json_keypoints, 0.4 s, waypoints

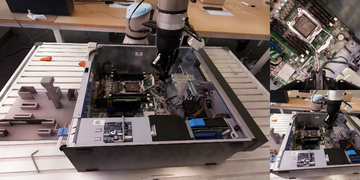R 375 64 138, 9 9 -99, -65 76 1, 14. Camera 767 -94 484, -68 10 -73, 7 99 7
{"arm": {"points": [364.0, 52.6, 256.7, 385.8, 50.9, 137.5, 363.8, 76.4, 137.9]}}

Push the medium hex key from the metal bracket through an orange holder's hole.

{"arm": {"points": [359.2, 49.2, 156.8, 387.6, 59.4, 39.5, 361.7, 79.8, 39.6]}}
